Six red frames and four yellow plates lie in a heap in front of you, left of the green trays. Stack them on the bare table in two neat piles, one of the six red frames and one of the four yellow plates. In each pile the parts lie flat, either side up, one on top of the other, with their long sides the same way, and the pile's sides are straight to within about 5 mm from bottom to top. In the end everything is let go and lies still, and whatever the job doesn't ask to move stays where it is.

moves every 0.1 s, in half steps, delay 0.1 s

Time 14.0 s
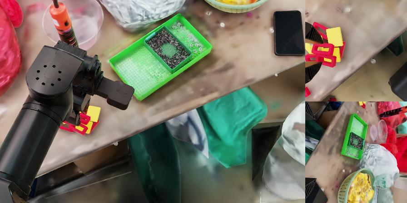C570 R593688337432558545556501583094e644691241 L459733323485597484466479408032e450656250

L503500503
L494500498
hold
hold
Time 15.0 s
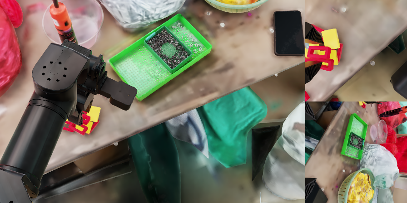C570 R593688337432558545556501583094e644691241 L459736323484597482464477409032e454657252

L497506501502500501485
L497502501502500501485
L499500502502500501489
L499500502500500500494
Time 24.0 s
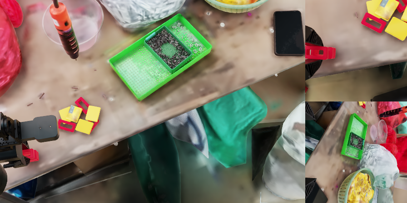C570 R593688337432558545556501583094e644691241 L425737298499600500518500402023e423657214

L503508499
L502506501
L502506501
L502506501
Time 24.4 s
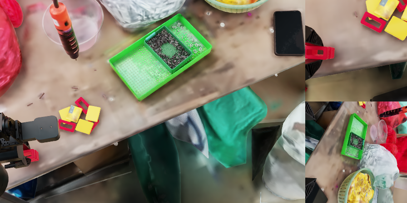C570 R593688337432558545556501583094e644691241 L426738298500600500518500402023e423657214

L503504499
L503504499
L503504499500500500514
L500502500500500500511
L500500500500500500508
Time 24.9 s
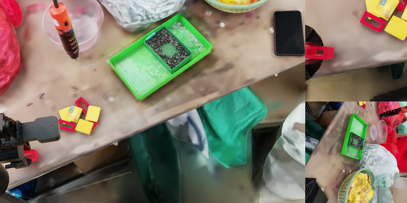C570 R593688337432558545556501583094e644691241 L426738298500600500518500402028e423658214

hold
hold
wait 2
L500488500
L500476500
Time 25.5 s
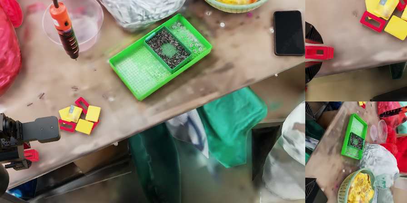C570 R593688337432558545556501583094e644691241 L426738298500600500518500402033e423657214

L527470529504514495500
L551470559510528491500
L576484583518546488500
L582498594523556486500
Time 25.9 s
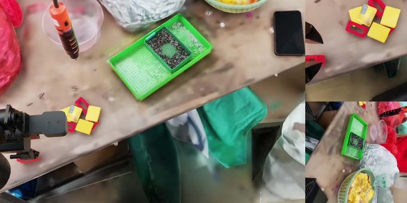C570 R593688337432558545556501583094e644691241 L434734306504600505503505400033e424657218

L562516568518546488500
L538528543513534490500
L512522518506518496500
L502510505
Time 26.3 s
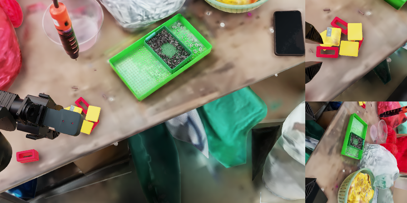C570 R593688337432558545556501583094e644691241 L445736318515598514474518405033e429659226

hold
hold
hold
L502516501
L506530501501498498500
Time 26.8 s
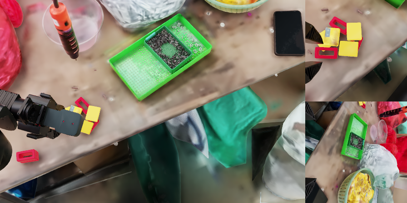C570 R593688337432558545556501583094e644691241 L446737319515598515473518406033e430660227

L507530499
L503520499
L502508501500500500484
L500502500500500500484
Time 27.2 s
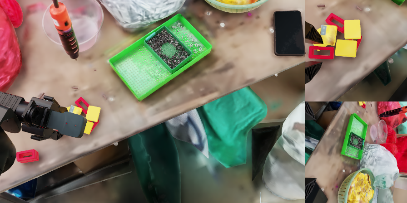C570 R593688337432558545556501583094e644691241 L446742319516598515474519405031e430661228

L500500500500500500488
L500500500500500500494
L500500500500500500494
L500500500500500500494
L500488500500500500504
L499476502
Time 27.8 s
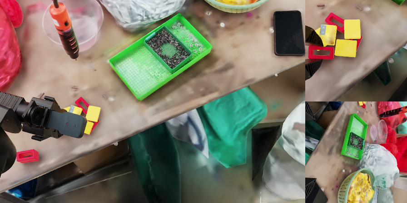C570 R593688337432558545556501583094e644691241 L447742319516598515473519405023e430661227

L477466482496490498500
L455462463493482495500
L435464444488470493500
L429466437484464491500
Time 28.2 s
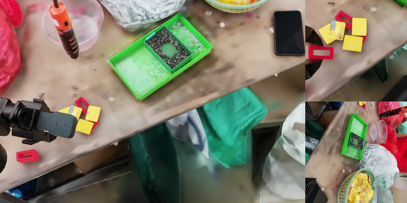C570 R593688337432558545556501583094e644691241 L441736314517598512483515403023e427659223

L427474436483464488500
L430480440485464489500
L444492452488470493500
L461500464490476493500
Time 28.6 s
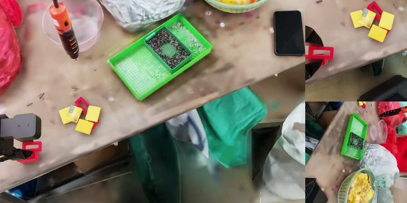C570 R593688337432558545556501583094e644691241 L427732301522597506509504400023e423657214

L482502481493488495500
L491502492e502510496
Le501510498
hold
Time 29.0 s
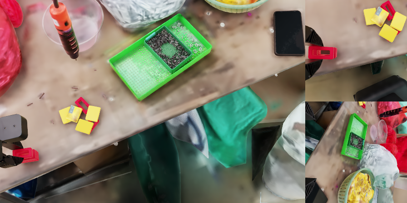C570 R593688337432558545556501583094e644691241 L423732298524597504517500401023e422658211

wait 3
L502506501
L502512501
L502514501
L500510500
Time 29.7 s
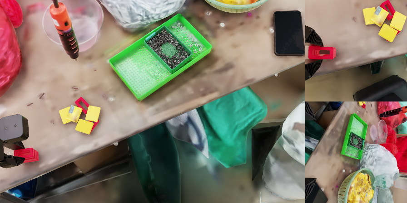C570 R593688337432558545556501583094e644691241 L424733298524597504517500401023e422659212

L500508500
L500506500
L500504500
hold
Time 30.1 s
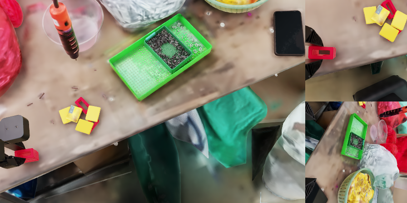C570 R593688337432558545556501583094e644691241 L424735298524597504517500401023e422659212

hold
hold
L500502500500500500514
L500502500500500500511
L500500500500500500508
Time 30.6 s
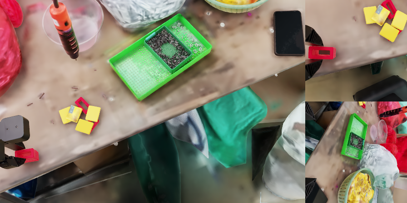C570 R593688337432558545556501583094e644691241 L424735298524597504517500401028e422659212

hold
hold
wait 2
L500488500
L500478500
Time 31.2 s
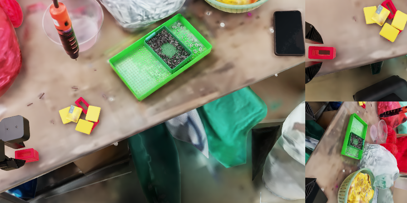C570 R593688337432558545556501583094e644691241 L424735298524597504517500401033e422659212

L528472527503510508506
L554472556505520513506
L589490582507534520512
L593508588507540525509
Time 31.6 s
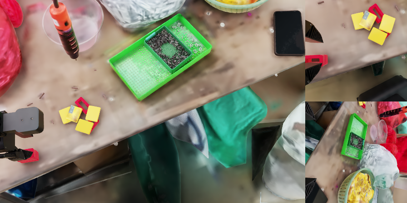C570 R593688337432558545556501583094e644691241 L431731305518598504507503400038e425658218

L597522588507544525510
L586528585507542525506
L564528564506532522500
L546524546504526517500e543514547
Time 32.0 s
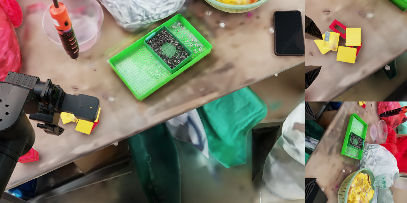C570 R593688337432558545556501583094e644691241 L450735322501600506476506403049e434658234

L517512522502514510500e522512520
L507506505
L496500498
hold
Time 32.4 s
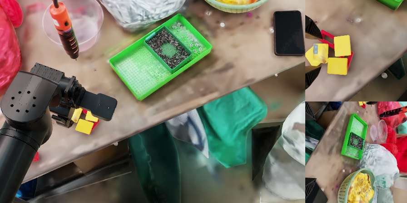C570 R593688337432558545556501583094e644691241 L454738327496600508467506406049e439660239

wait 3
L498514499499498497500
L498530499
L500530500
L502520501
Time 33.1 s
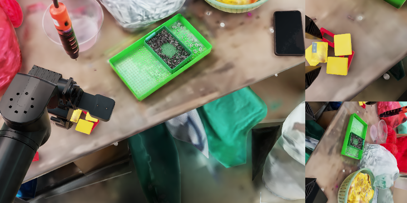C570 R593688337432558545556501583094e644691241 L453741327497600507469506405049e439661239

L501508503500502500483
L502504501500502500483
L502500501503500499487
L502500501502500501495
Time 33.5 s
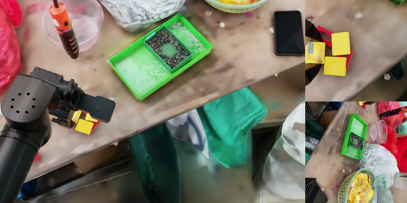C570 R593688337432558545556501583094e644691241 L453743327497600507468506405039e440662240

L500502500500500500495
L502502501500500500495
L502488501500500500505
L502476501
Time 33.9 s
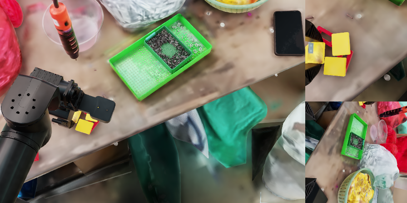C570 R593688337432558545556501583094e644691241 L453742327497600508468506405039e439662239

L490472483499484502500
L481476463498468504500
L485490459497466501500
L493500465497468501500
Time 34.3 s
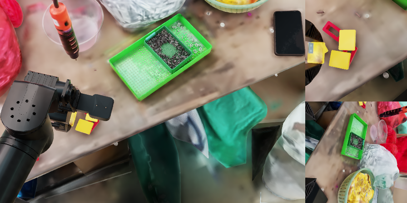C570 R593688337432558545556501583094e644691241 L450738322494600506482505402039e436661236

L491502466497468503500
L491502466497468503500
L485508454497454503500
L481514442496442505500
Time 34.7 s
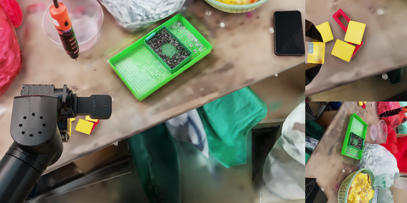C570 R593688337432558545556501583094e644691241 L448739315491600502509502400039e434663232

L488518451494450504500
L495518467495460502500
L498510484497480501500
L502504494
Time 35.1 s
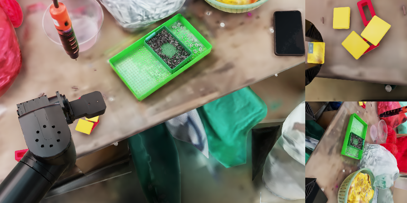C570 R593688337432558545556501583094e644691241 L445742306489599495541500409039e434666231

hold
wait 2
L501506498
L501510498
L500510500
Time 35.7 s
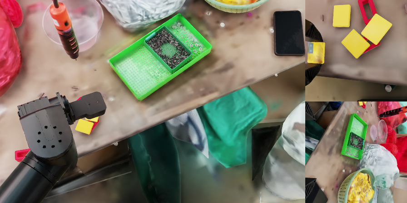C570 R593688337432558545556501583094e644691241 L445743306490599495541499409039e434667231

L499508502
L499506502
L499504502
hold
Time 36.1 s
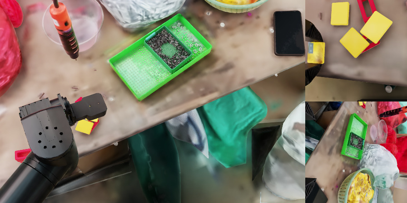C570 R593688337432558545556501583094e644691241 L445744306490599494541499409039e434667230

L499502502
hold
Le498490504
L500500500502500501514e498488504
L498500499501500503511
L500500500500500500508
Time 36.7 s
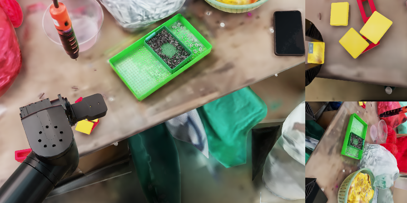C570 R593688337432558545556501583094e644691241 L445745306489599495541500409044e434666231

hold
hold
hold
hold
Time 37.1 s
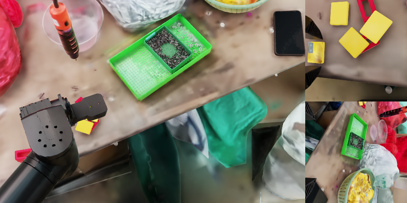C570 R593688337432558545556501583094e644691241 L445745306489599495541500409049e434666231

L500490500
L500480500
L504470552502500494500
L510466602506502487500
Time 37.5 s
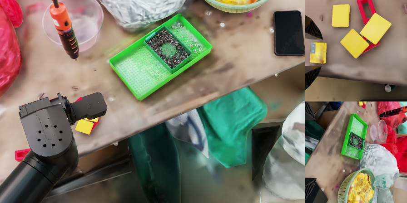C570 R593688337432558545556501583094e644691241 L445742307490599495541500409049e435665232

L510480609509502484500
L501504588508500486500
L499512543503498493500
L500506511
